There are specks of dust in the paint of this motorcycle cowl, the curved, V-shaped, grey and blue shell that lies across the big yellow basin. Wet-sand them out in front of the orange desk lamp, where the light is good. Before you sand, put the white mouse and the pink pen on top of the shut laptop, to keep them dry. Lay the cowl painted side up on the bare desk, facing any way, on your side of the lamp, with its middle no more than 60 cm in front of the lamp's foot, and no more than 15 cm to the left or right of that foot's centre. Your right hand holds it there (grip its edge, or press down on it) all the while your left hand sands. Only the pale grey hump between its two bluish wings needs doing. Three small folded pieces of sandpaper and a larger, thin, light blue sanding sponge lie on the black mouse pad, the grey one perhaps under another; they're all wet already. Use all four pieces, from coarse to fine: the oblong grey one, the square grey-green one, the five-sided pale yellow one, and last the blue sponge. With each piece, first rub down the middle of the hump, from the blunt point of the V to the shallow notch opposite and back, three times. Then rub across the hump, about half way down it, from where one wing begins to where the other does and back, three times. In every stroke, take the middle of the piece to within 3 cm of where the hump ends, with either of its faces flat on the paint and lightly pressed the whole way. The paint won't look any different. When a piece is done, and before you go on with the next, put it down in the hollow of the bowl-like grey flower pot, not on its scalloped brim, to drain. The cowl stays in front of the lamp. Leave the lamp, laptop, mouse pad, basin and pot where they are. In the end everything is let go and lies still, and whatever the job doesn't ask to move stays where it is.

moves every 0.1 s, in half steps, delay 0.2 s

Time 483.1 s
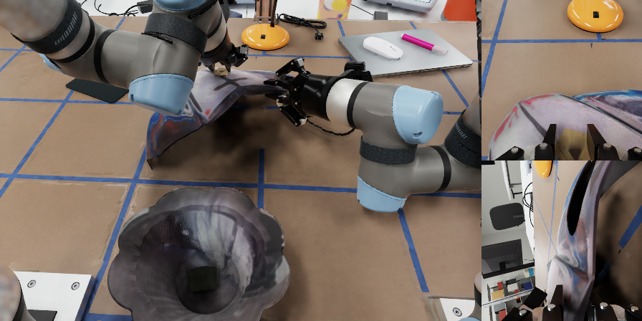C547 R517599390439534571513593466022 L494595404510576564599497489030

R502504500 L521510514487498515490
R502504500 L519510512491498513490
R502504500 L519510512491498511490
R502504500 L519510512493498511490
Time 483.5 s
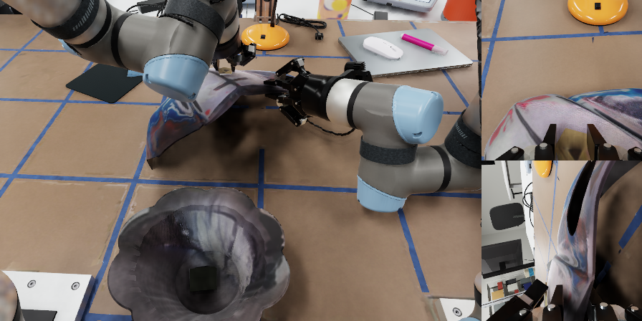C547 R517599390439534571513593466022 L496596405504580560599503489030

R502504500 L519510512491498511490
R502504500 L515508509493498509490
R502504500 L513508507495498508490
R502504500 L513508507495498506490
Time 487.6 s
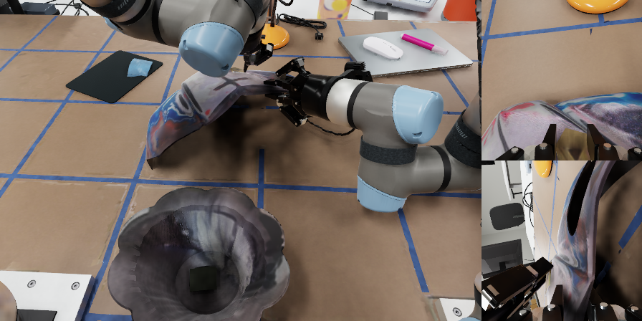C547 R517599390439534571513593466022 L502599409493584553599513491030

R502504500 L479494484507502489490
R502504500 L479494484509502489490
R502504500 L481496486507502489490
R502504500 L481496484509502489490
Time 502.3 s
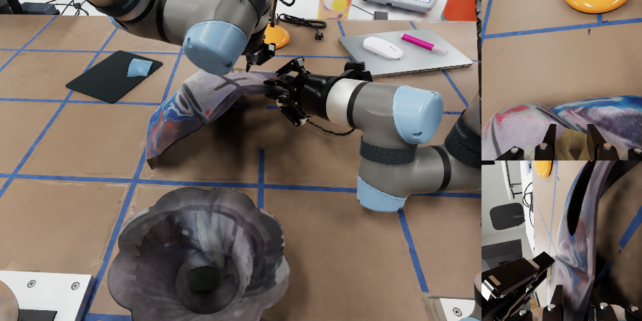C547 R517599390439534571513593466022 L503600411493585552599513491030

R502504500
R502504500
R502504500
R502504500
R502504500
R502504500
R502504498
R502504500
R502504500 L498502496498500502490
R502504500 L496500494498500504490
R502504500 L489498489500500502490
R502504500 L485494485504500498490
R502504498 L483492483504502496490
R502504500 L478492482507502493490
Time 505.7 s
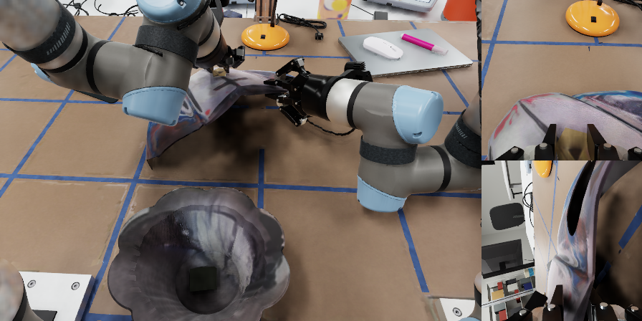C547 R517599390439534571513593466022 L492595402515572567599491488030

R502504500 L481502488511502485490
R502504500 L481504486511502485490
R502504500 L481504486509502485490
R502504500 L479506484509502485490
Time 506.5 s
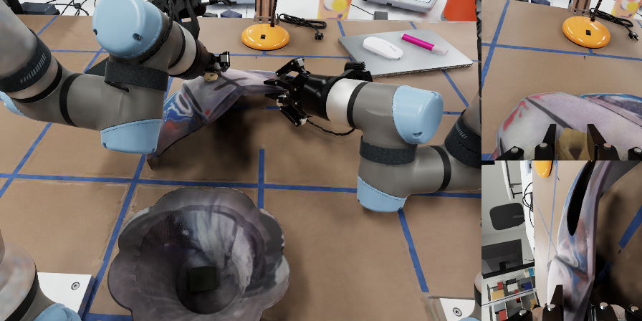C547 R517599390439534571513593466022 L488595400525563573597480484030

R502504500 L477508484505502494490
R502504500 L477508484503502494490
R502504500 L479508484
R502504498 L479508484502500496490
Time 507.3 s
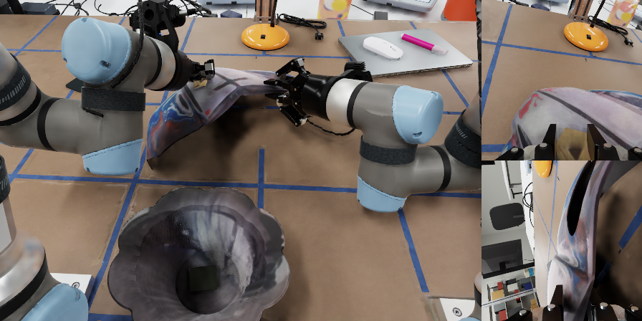C547 R517599390439534571513593466022 L483596396530558576595475482030

R502504500 L483508489500502496490
R502504500 L485508489
R502504500 L487508489
R502504498 L487508491
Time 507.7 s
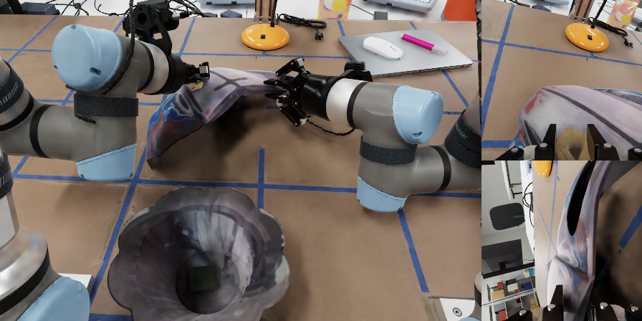C547 R517599390439534571513593466022 L481596395531557576595473482031

R502504498 L489508491
R502504498 L489508493
R502504500 L491506493
R502504500 L491506493
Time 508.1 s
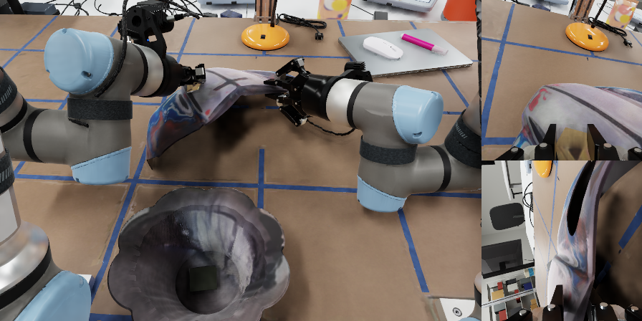C547 R517599390439534571513593466022 L479597394532557576594472481031

R502504500 L491506493
R502504500 L491506493
R502504500 L491506493
R502504498 L494506495
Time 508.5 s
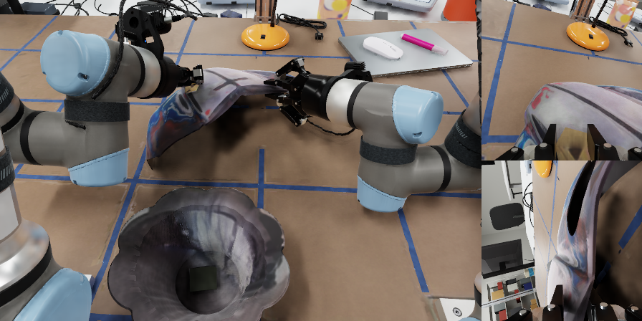C547 R517599390439534571513593466022 L479597393532557576594472481031

R502504498 L494506495498500498490
R502504498 L494506495
R502504500 L494506495
R502504500 L494506495
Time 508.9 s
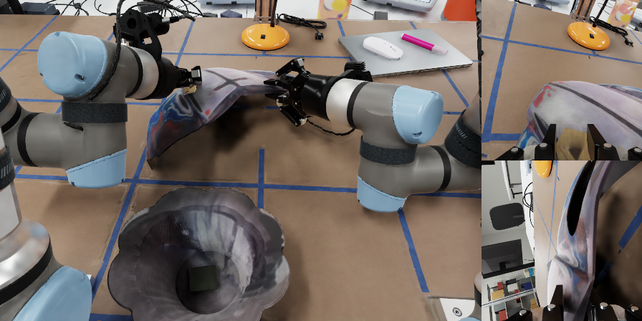C547 R517599390439534571513593466022 L478597393532557576594472481031

R502504500 L494504495
R502504500 L496504496
R502504500 L496504496
R502504498 L498504498
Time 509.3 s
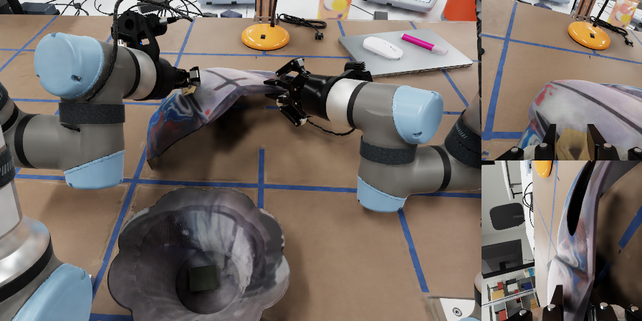C547 R517599390439534571513593466022 L477597393532557576594471481031

R502504498 L498504498
R502504500 L498504498
R502504500 L498504498
R502504500 L498504498
R502504500 L498504498
R502504500 L498504498
R502504500
R502504498
R502504498
R502504498 L492478501
R502504500 L486452501
R502504500 L486414499500502500490
R502504500 L490384497500504500490
R502504500 L497390482502516504490
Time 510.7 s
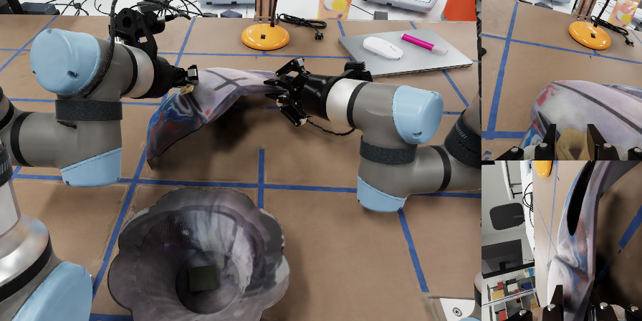C547 R517599390439534571513593466022 L476595393532557575594471481031

R502504500 L503406468503528508490
R502504498 L509434441503548514490
R502504498 L515460418505566518490
R502504498 L520478400506582522490
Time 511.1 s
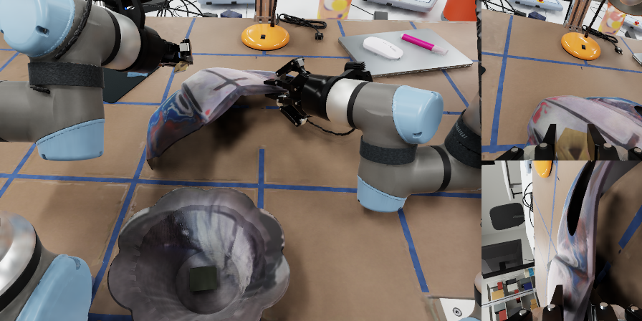C547 R517599390439534571513593466022 L476583391536558573593473476030

R502504500 L521488388508592523490
R502504500 L522494382508598523490
R502504500 L524496380508600523490
R502504500 L524496378508600523490
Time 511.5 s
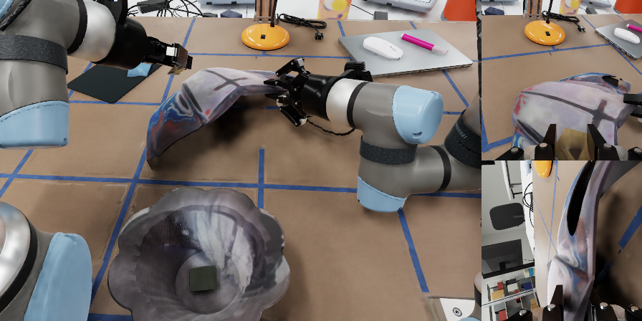C547 R517599390439534571513593466022 L478580380552561560583481447030

R502504498 L524496378508600523490
R502504498 L524494376510602523490
R502504498 L523496372510606523490
R502504500 L523496366508608523490
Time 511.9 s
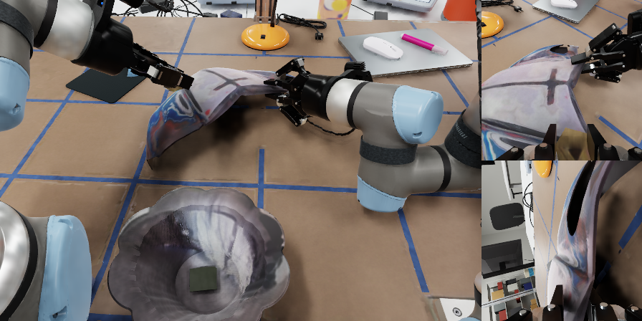C547 R517599390439534571513593466022 L480580366565566537556491417030

R502504500 L521496364508610525490
R502504500 L520496360508612527490
R502504500 L520496360508614527490
R502504500 L518498360508616527490
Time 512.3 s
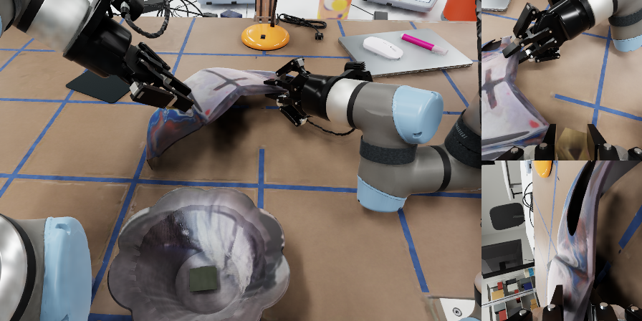C547 R517599390439534571513593466022 L483580350568573509515498401030

R502504498 L517498362508616527490
R502504498 L517500362508616529490
R502504498 L515500364508616529490
R502504500 L515500366508614529490
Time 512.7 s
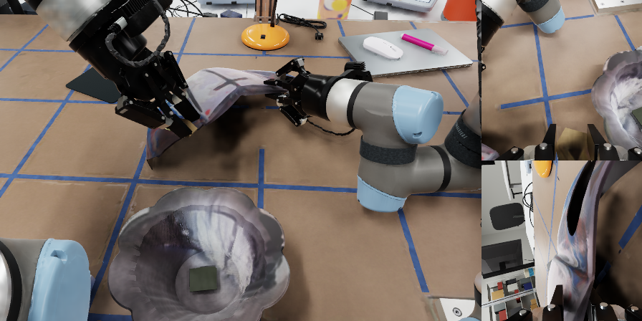C547 R517599390439534571513593466022 L486580334556580481468500405030

R502504500 L515500366508614529490
R502504500 L515500368508614529490
R502504500 L513502370508612529490
R502504498 L512510379508606527490
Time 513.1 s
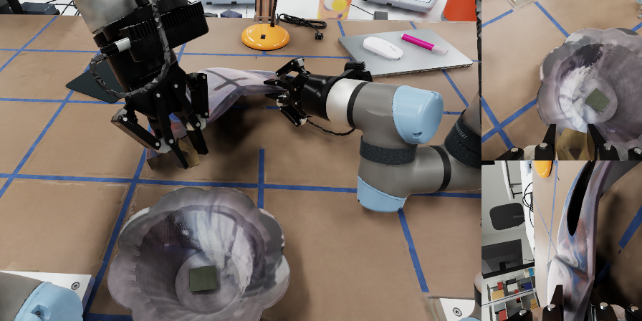C547 R517599390439534571513593466022 L488580317532587462428496431030

R502504498 L511516387510600525490
R502504500 L508548403514582521490
R502504500 L507576417517568515490
R502504500 L503610440521546508490
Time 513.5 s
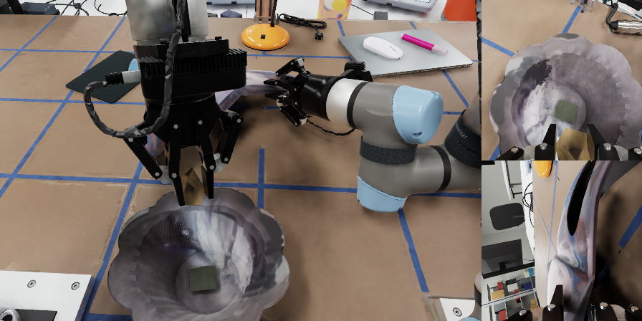C547 R517599390439534571513593466022 L489581302503591458406488468030

R502504500 L498636454522528502490
R502504500 L497632468520516498490
R502504498 L496622478518508497490
R502504498 L495596484514504497490
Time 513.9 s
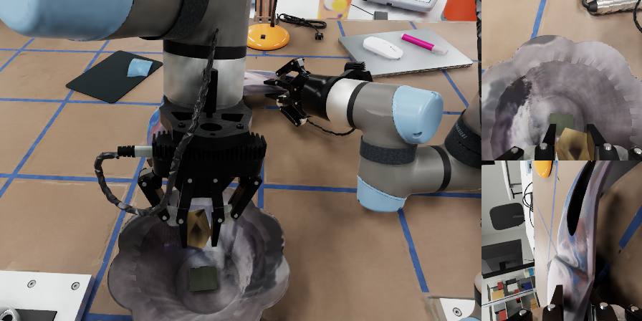C547 R517599390439534571513593466022 L490593294490593466402485489030

R502504498 L495574488512502497490
R502504500 L495554492508500497490
R502504500 L498540494506500499490
R502504500 L498526496
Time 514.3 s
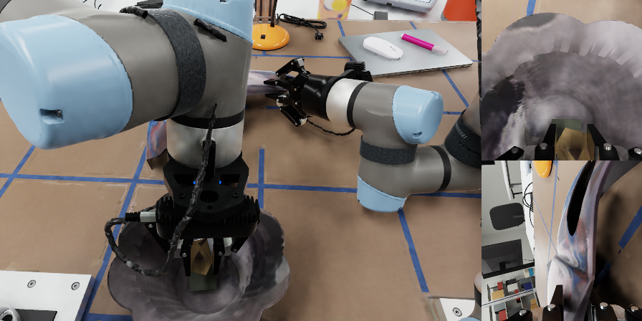C547 R517599390439534571513593466022 L490605292491596472401488490030

R502504500 L500516498
R502504498 L500508498
R502504498 L500504498
R502504498
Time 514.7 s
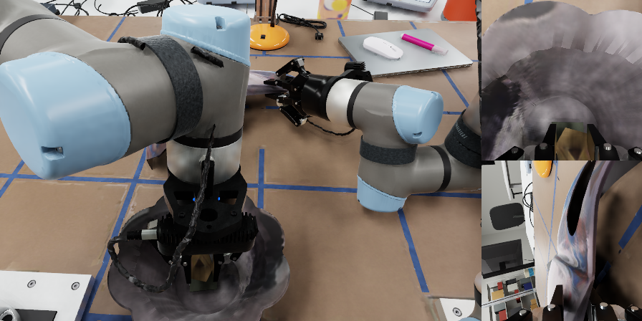C547 R517599390439534571513593466022 L489609291491596474401488490030

R502504500
R502504500
R502504500
R502504500 L500502500500500500514
R502504498 L500500500500500500513
R502504498 L500500500500500500513
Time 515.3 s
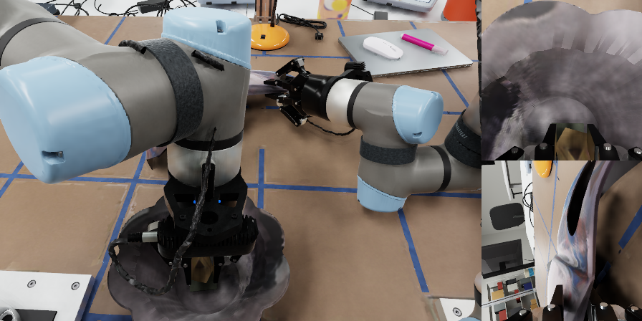C547 R517599390439534571513593466022 L489609291491596474401488490030

R502504498 L500500500500500500513
R502504500 L500500500500500500511
R502504500
R502504500
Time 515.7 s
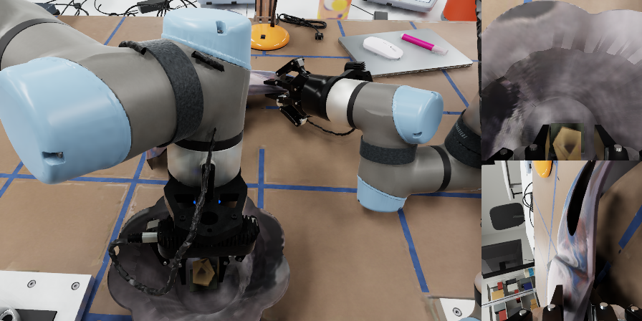C547 R517599390439534571513593466022 L489609291491596474401488490044

R502504500
R502504498
R502504498
R502504498
R502504500
R502504500
R502504500
R502504500
R502504498
R502504498 L500490502
R502504498 L500480504496500500500
R502504500 L501446508492500501500
R502504500 L505414514486500503500
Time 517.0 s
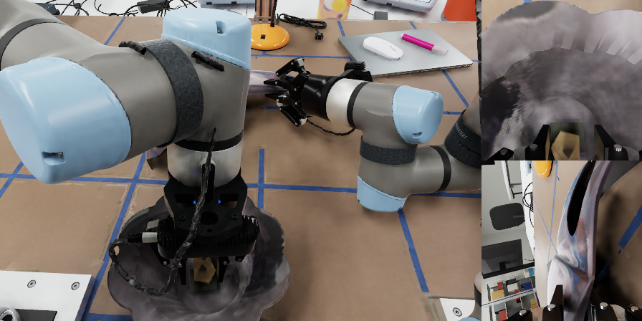C547 R517599390439534571513593466022 L489609291491596474401488490044

R502504500 L506378522480498504500
R502504500 L506350530476496506500
R502504500 L497360558480480504500
R502504498 L489376585486464503500
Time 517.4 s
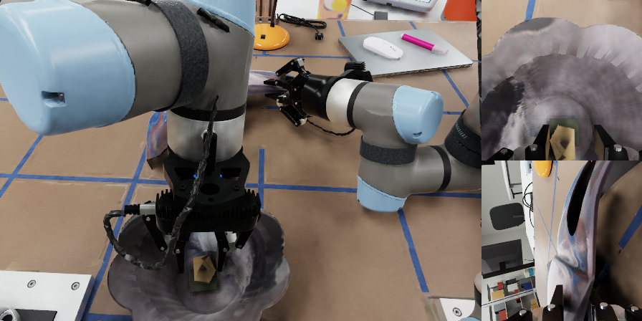C547 R517599390439534571513593466022 L490601292489595469401486490044

R502504498 L475416631496438500500
R502504498 L464448668506418499500
R502504500 L456472696512400499500
R502504500 L450488713516390499500
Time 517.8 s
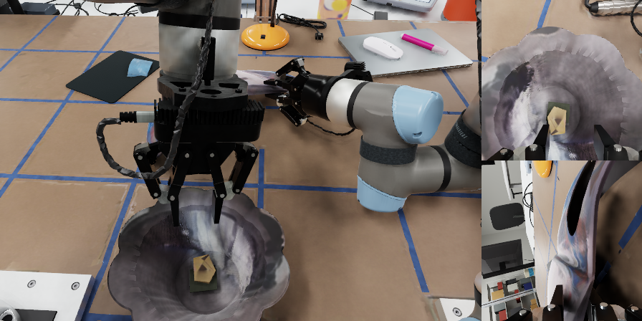C547 R517599390439534571513593466022 L489586302493592462404483478044

R502504500 L446496723518386498500
R502504500 L443500730520384498500
R502504498 L441502732520382498500
R502504498 L441502734520382496500
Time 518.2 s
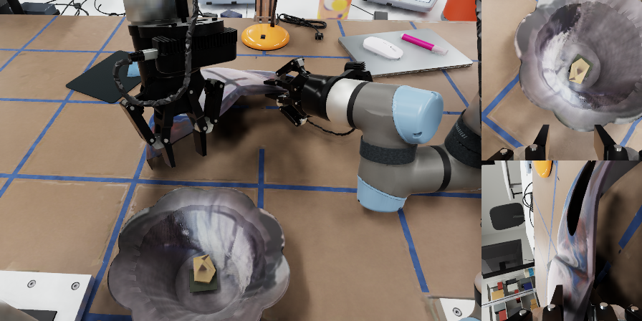C547 R517599390439534571513593466022 L483584326508594468422486439044

R502504498 L437504732522380494500
R502504500 L435506730521380492500
R502504500 L430510721525380486500
R502504500 L426514713527382482500
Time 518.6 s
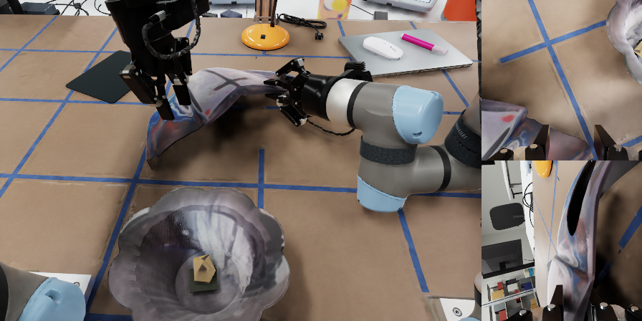C547 R517599390439534571513593466022 L477585354522596484461493408044

R502504500 L420520697532382475500
R502504498 L415526684536384471500
R502504498 L410530672539386467500
R502504498 L407532662541388464500
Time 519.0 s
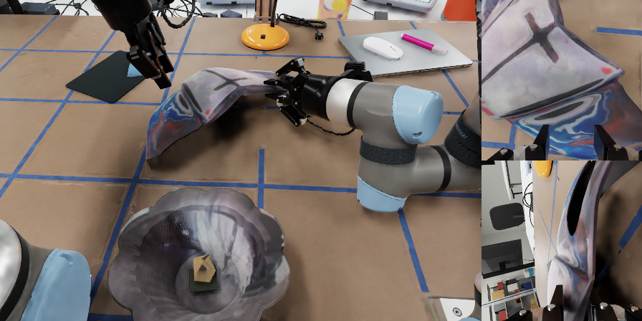C547 R517599390439534571513593466022 L468587380530595508510505401044

R502504500 L407534656543390462500
R502504500 L404534653545390462500
R502504500 L404534651545392460500
R502504500 L404534649545392460500
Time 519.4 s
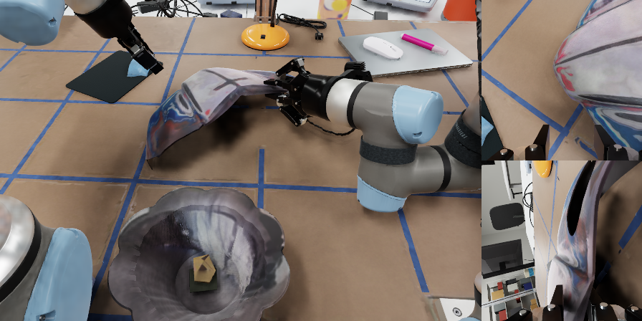C547 R517599390439534571513593466022 L458591401531586539556517419044

R502504498 L404534645545392460500
R502504498 L405534640545394462500
R502504498 L416540625539406467500
R502504500 L429544608536420471500
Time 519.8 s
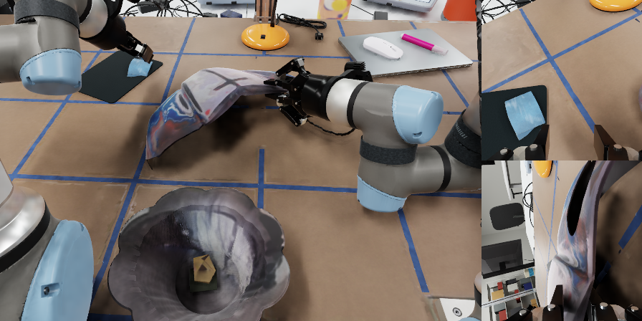C547 R517599390439534571513593466022 L446595419520573566588517455044

R502504500 L450556576526442480500
R502504500 L466568551519462486500
R502504500 L480556530511478491500
R502504498 L489540515506488496500
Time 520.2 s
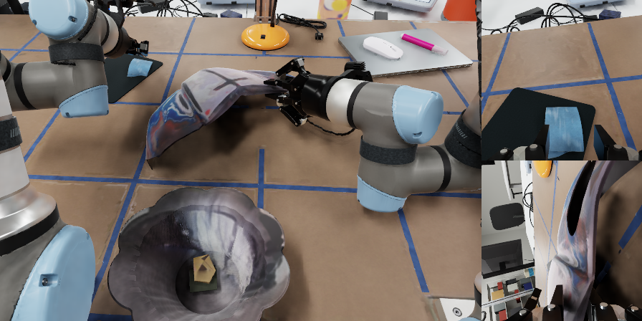C547 R517599390439534571513593466022 L437601432502560580599510490044

R502504498 L495522508504494498500
R502504498 L498510504
R502504500 L500504502
R502504500
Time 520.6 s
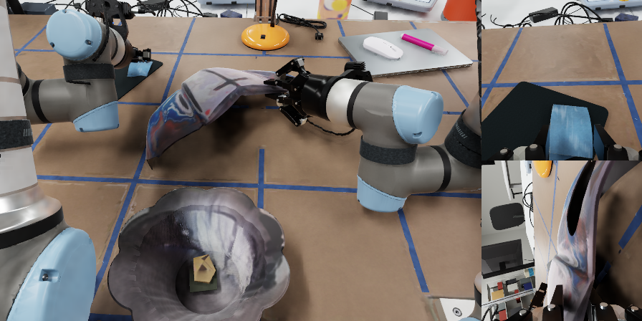C547 R517599390439534571513593466022 L436606435498558582600507497044

R502504500
R502504500
R502504498
R502504498
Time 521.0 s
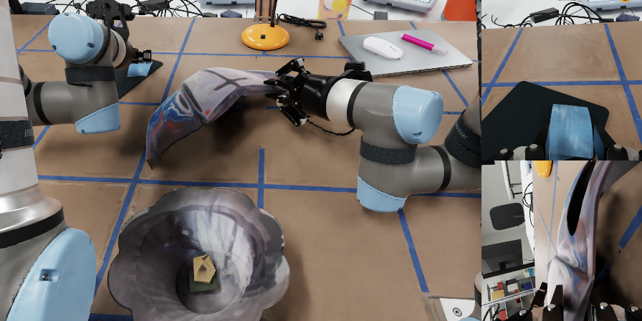C547 R517599390439534571513593466022 L436607435497557582600507498044

R502504498 L500510518500502500524
R502504500 L499520534498502500524
R502504500 L498532550498504500524
R502504500 L499540560498504500524
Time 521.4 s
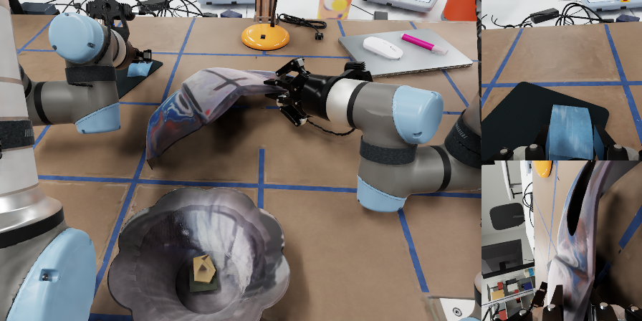C547 R517599390439534571513593466022 L436607436498557582600507498044

R502504500 L499544556500504500512
R502504498 L498548548
R502504498 L497544534
R502504498 L498538524
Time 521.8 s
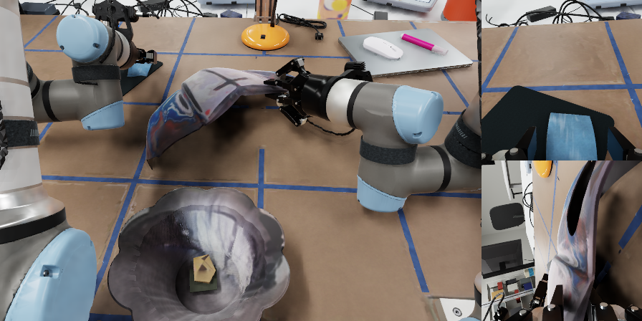C547 R517599390439534571513593466022 L436611442499557582600507496067

R502504500 L497530516
R502504500 L499524510
R502504500 L499516506
R502504500 L498510504
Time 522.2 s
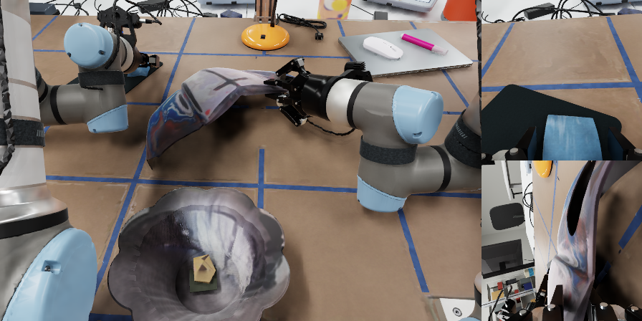C547 R517599390439534571513593466022 L436616445499557582600507496067

R502504498 L498506502
R502504498
R502504498
R502504500
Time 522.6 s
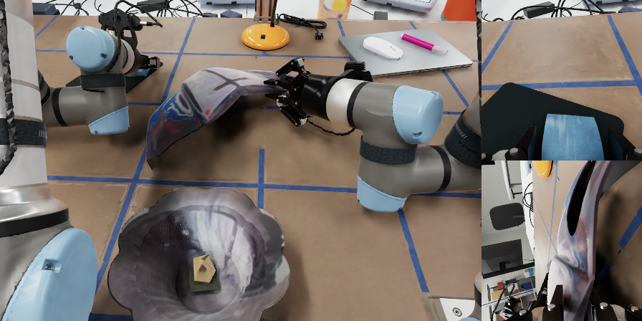C547 R517599390439534571513593466022 L436617446499557582600507496067

R502504500
R502504500
R502504500 L502500496498506500490
R502504498 L506500496498510500490
R502504498 L511500491498522500490
R502504498 L519500488498530500490
R502504500 L519500486498536500500
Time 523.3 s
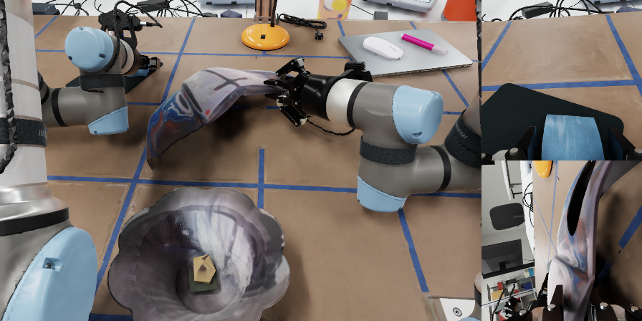C547 R517599390439534571513593466022 L436617446501557582600507494064

R502504500 L523500484498540500500
R502504500 L529500482498544500500
R502504500 L529500482500546500500
R502504498 L529498482500544502500
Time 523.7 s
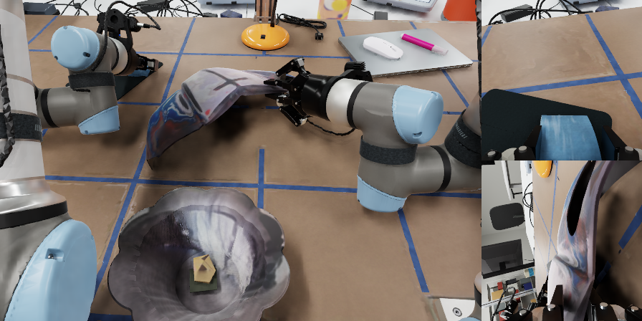C547 R517599390439534571513593466022 L438617445512557581598508480057

R502504498 L527496482502544506500
R502504498 L519492486505534512500
R502504500 L515490491509524517500
R502504500 L507492493507514515500
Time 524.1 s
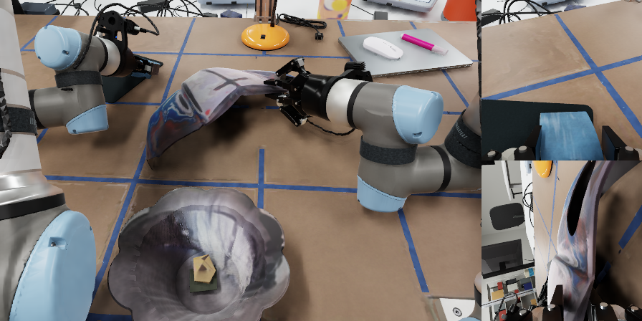C547 R517599390439534571513593466022 L442618443527558577592509462057

R502504500 L504492496507508511500
R502504500 L504494498505504508500
R502504498 L502496498
R502504498 L502496498
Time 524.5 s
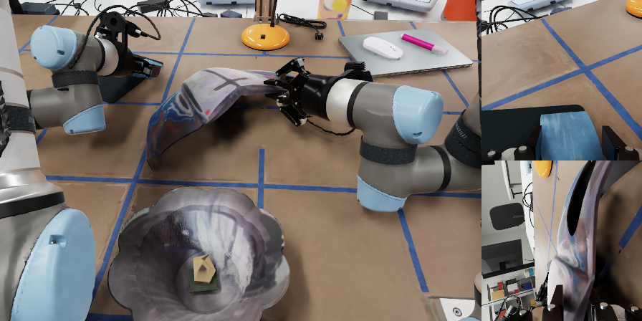C547 R517599390439534571513593466022 L443617443529557577588515455057

R502504498
R502504500
R502504500
R502504500
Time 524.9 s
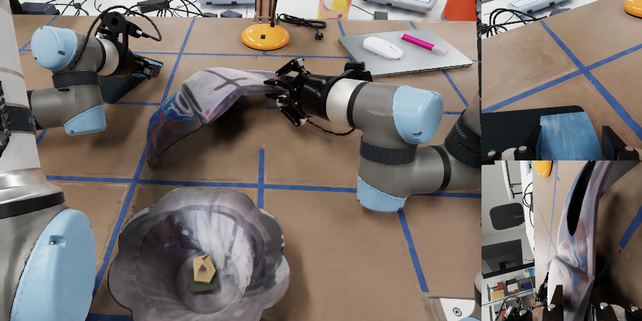C547 R517599390439534571513593466022 L443617442529557577588517455057

R502504500 L500498500
R502504498
R502504498 L500502500
R502504498
R502504500 L500504500
R502504500 L500506500
R502504500 L500506500
R502504500 L500508500
R502504498 L500508500
R502504498 L500508500
R502504498 L500506502
R502504500 L500506500
